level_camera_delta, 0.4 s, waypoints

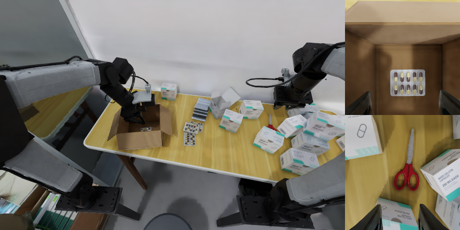R 418 415 383, 18 96 21, 96 -12 -26, 37. L -134 443 374, 42 90 5, 9 1 -100, 65. Camera 570, -2 76 64, 100 3 0

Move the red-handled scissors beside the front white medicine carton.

R517570511491514490499 L446429491500450493499
